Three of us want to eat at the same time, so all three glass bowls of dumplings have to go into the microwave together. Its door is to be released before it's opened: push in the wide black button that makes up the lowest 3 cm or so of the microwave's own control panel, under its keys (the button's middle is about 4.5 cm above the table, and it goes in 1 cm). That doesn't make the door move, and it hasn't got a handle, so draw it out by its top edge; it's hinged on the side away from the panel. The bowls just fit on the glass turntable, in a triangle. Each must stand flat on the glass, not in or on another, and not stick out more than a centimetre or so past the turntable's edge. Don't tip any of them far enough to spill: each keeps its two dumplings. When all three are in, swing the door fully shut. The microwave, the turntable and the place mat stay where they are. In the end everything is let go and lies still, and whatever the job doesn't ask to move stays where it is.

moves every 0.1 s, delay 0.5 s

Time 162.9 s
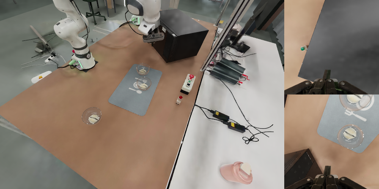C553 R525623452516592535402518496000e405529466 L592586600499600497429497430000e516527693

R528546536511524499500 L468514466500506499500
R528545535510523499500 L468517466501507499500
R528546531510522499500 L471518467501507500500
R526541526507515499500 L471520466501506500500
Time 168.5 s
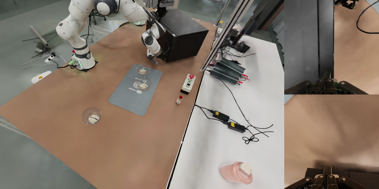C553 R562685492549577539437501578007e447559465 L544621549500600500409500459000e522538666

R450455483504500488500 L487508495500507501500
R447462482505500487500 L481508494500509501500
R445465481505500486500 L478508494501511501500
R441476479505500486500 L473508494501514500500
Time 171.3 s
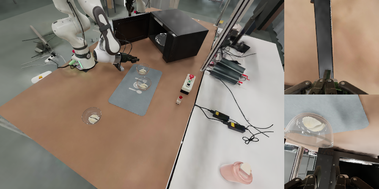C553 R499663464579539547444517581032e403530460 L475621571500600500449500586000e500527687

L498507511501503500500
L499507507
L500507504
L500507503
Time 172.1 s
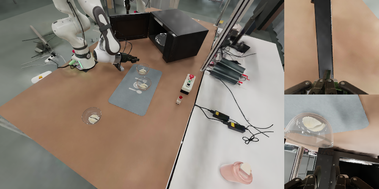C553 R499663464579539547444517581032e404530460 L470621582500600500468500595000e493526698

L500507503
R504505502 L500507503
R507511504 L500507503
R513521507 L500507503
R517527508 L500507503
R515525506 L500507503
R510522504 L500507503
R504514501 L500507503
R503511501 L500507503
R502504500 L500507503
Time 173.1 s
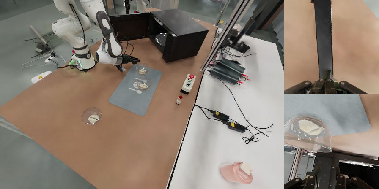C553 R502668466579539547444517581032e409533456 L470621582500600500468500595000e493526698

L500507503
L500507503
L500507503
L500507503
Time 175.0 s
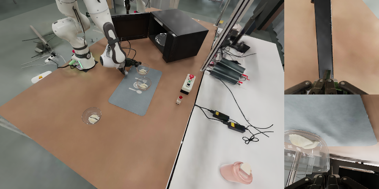C553 R506677468579539547444517581005e418539449 L470621582500600500468500595000e493526698

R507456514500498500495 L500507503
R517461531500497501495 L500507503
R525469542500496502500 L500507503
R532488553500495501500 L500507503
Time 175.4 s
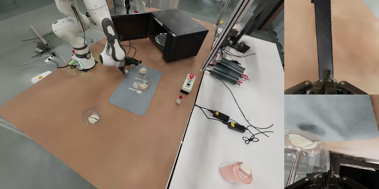C553 R506671467580539546444518581005e414536453 L470621582500600500468500595000e493526698

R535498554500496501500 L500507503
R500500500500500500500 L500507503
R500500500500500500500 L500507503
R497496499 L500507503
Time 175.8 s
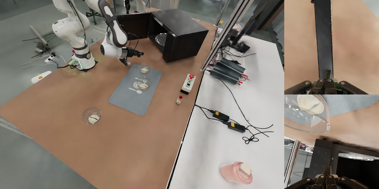C553 R512654476578538549441518579000e403529466 L470621582500600500468500595000e493526698

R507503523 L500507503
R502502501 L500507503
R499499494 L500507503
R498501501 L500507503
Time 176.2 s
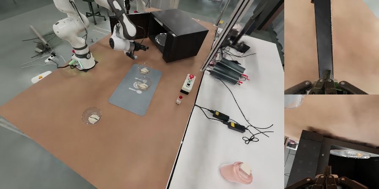C553 R520652488576539552438518577000e407530468 L470621582500600500468500595000e493526698

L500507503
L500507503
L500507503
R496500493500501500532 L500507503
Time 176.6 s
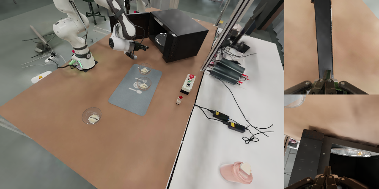C553 R520652490575539553438517576000e406530469 L470621582500600500468500595000e493526698

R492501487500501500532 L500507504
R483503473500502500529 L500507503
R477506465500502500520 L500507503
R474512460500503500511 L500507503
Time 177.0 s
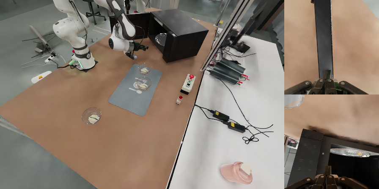C553 R520652491575539553437517576000e406530469 L470621582500600500468500595000e493526698

R475517462500502500500 L500507503
R481520470500502500500 L500507503
R486519477 L500507503
R492513488 L500507503
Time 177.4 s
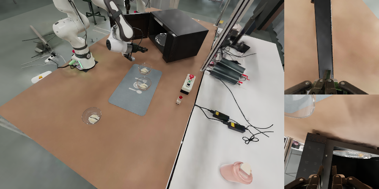C553 R516653483576539551439517578025e404529468 L470621582500600500468500595000e493526698

R495508492500500499500 L500507503
R498502496 L500507503
R498501499 L500507503
L500507503
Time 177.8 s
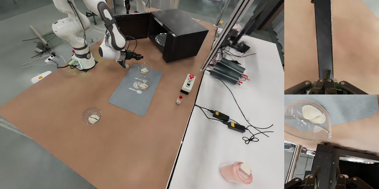C553 R507661468578540548442517580032e405530462 L470621582500600500468500595000e493526698

L500507503
L500507503
L500507503
L500507503
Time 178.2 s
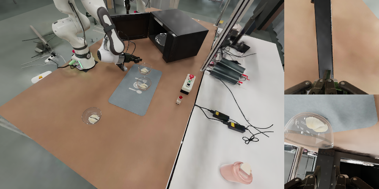C553 R505664465579540547443517580032e407531459 L470621582500600500468500595000e493526698

L500507503
L500507503
R503505502 L500507503
R507511504 L500507503
R513521507 L500507503
R517527509 L500507503
R514527507 L500507503
R510523504 L500507503
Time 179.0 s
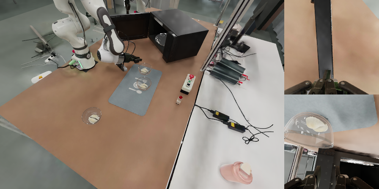C553 R505664465579539548443518580032e408532458 L470621582500600500468500595000e493526698

R505515501 L500507503
R504511501 L500507503
R503505501 L500507503
R502502501 L500507503
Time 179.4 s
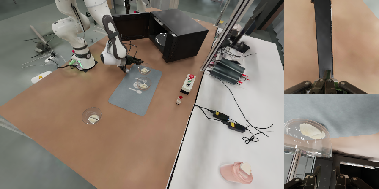C553 R509672468579539548443517580032e415536452 L470621582500600500468500595000e493526698

L500507503
L500507503
L500507503
L500507503
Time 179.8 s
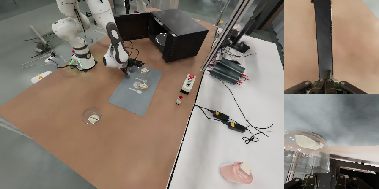C553 R511678469579539548443517580032e421540448 L470621582500600500468500595000e493526698

L500507503
L500507503
L500507503
L500507503
R500501500500500500468 L500507503
R500500500500500500468 L500507503
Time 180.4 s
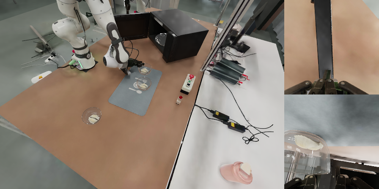C553 R511678469579539548443517580032e421540448 L470621582500600500468500595000e493526698

R500500500500500500471 L500507503
R500500500500500500481 L500507503
R500500500500500500490 L500507503
R500500500500500500494 L500507503
R500495500500500500494 L500507503
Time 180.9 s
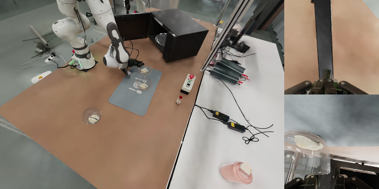C553 R511678469579539548443518580024e421540448 L470621582500600500468500595000e493526698

R500489500500500500494 L500507503
R500477501 L500507503
R500470503 L500507503
R502462508 L500507503
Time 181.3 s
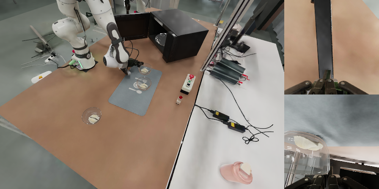C553 R511678469579539548443518580006e421540449 L470621582500600500468500595000e493526698

R505457512 L500507503
R513461529500497501494 L500507503
R520467541500496501494 L500507503
R527485554500495501494 L500507503
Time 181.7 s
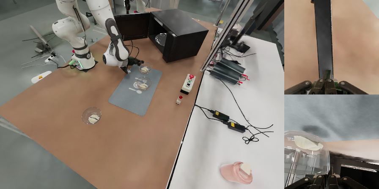C553 R511672469579539547443518580006e417537453 L470621582500600500468500595000e493526698

R529496555500496500494 L500507503
R524503559500496500494 L500507503
R520503561499495500494 L500507503
R512500562499495500494 L500507503
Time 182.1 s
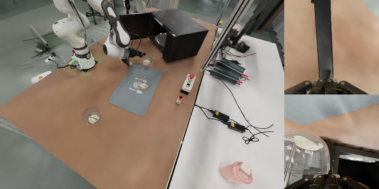C553 R515656477577540549441518579006e407530464 L470621582500600500468500595000e493526698

R508500562499495500494 L500507503
R502502555500496500494 L500507503
R501502548500497500494 L500507503
R500500536499498500494 L500507503
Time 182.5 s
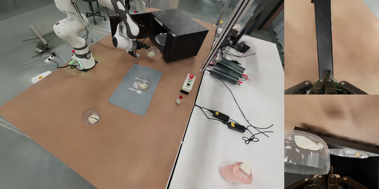C553 R525654502573540555435517574006e411532469 L470621582500600500468500595000e493526698

R500500530499498500494 L500507503
R501499520 L500507503
R501500512 L500507503
R501500504 L500507503
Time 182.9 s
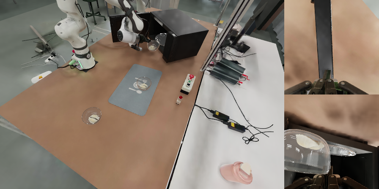C553 R527654528569541560429517569006e417534472 L470621582500600500468500595000e493526698

R501498501 L500507503
R502498500 L500507503
L500507503
L500507503
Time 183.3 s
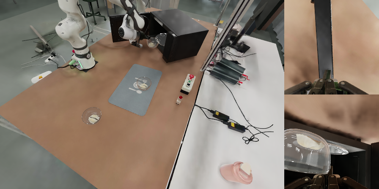C553 R526655539567541562428517567006e420535474 L470621582500600500468500595000e493526698

L500507503
L500507503
L500507503
R506500503 L500507503
R512501506 L500507503
R525503511 L500507503
R533504515 L500507503
R543504520499501500494 L500507503
R547504522 L500507503
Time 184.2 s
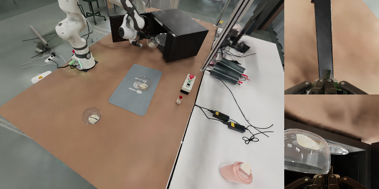C553 R527655540567541562428518567006e421536474 L470621582500600500468500595000e493526698

R549504523499501499494 L500507503
R550505522 L500507503
R548506521499501499494 L500507503
R547506522 L500507503
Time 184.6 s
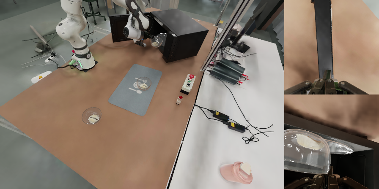C553 R537655545567541562428518567006e429541474 L470621582500600500468500595000e493526698

R542506520499501500494 L500507503
R539507518 L500507503
R536507516499501500494 L500507503
R534507515 L500507503
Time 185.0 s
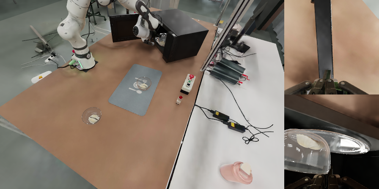C553 R557656554569540560429519568006e442553477 L470621582500600500468500595000e493526698

R529506514499501500494 L500507503
R525505512 L500507503
R515506508498501501494 L500507503
R507507504498500502494 L500507503
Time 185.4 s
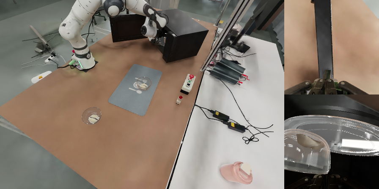C553 R574659562570540559430520569006e452568483 L470621582500600500468500595000e493526698

R501504502 L500507503
R500503501 L500507503
R499503500 L500507503
R499503501 L500507503
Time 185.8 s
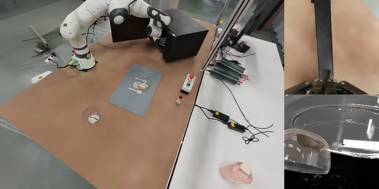C553 R585661567571541558431521569006e457580489 L470621582500600500468500595000e493526698

R499503501 L500507503
R499503501 L500507503
R499503501 L500507503
R499502501 L500507503
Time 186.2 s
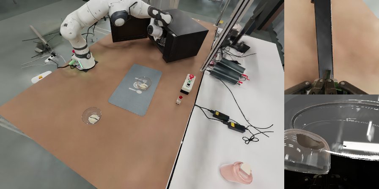C553 R587662568570542558431521569006e457583491 L470621582500600500468500595000e493526698

R499502500 L500507503
L500507503
R499501500500500500518 L500507503
R499501500500500500518 L500507503
R499501500500500500518 L500507503
R502496500500500500509 L500507503
R496494495501501499500 L500507503
R490494492501500498500 L500507503
R482490484503500496500 L500507503
R478487480504500495500 L500507503
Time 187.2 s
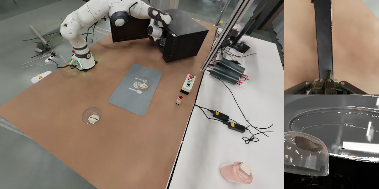C553 R586663568570543558430521569020e457583491 L470621582500600500468500595000e493526698

R466487478503500496500 L500507503
R459490479 L500507503
R448491478501498501500 L500507503
R442492476500498502500 L500507503
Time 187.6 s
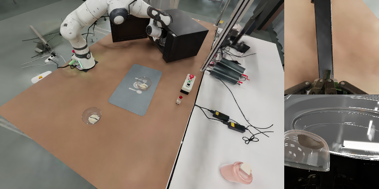C553 R584661566571540558431521569025e456578489 L470621582500600500468500595000e493526698

R437493474500498502500 L500507503
R438492476500498502500 L500507503
R439492475500498502500 L500507503
R440492472500499502500 L500507503
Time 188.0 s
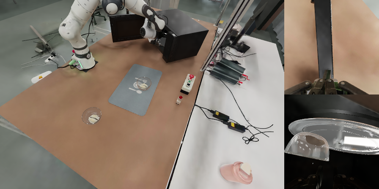C553 R570657557572536559432521570025e448561481 L470621582500600500468500595000e493526698

R455491460501502502500 L500507503
R469492450501505501500 L500507503
R493493440500508500500 L500507503
R505496438501510500500 L500507503
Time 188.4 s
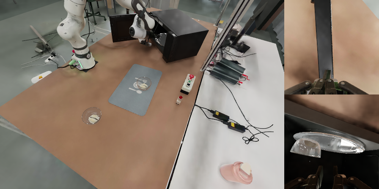C553 R545654546569540561429519568025e433544475 L470621582500600500468500595000e493526698

R510496438501510500500 L500507503
R506497438500510499500 L500507503
R500497437500511499500 L500507503
R498498437501511499500 L500507503
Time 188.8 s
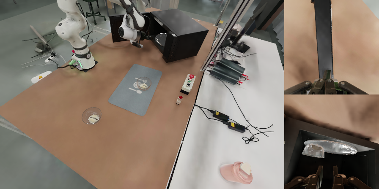C553 R529651527571541557433518572025e416534474 L470621582500600500468500595000e493526698

R494499437501511500500 L500507503
R492500438500511500500 L500507503
R487500440500511499500 L500507503
R484500440500512499500 L500507503
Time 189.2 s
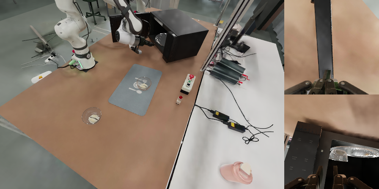C553 R532650500580541544445518582025e411531471 L470621582500600500468500595000e493526698

R478503440501512499500 L500507503
R477502441500511499500 L500507503
R473504446500510499500 L500507503
R471504448500510499500 L500507503
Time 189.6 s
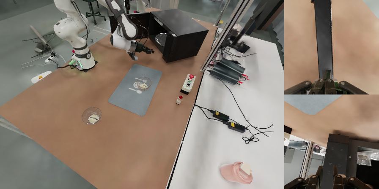C553 R530650472586541530460518590025e407530468 L470621582500600500468500595000e493526698

R474512459500509499500 L500507503
R478520467500507500500 L500507503
R486525478500504500500 L500507503
R491523483500503499500 L500507503
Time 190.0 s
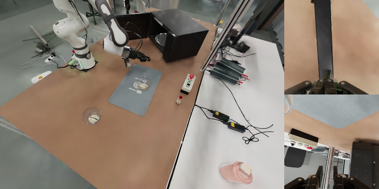C553 R521652446590540514477518596025e404529465 L470621582500600500468500595000e493526698

R495516491 L500507503
R497510494 L500507503
R500503497 L500507503
L500507503
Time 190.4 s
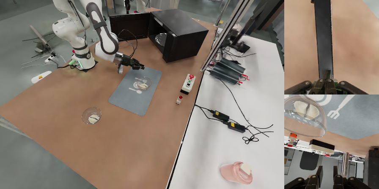C553 R511658429591540503489517598025e403530461 L470621582500600500468500595000e493526698

L500507503
L500507503
L500507503
L500507503
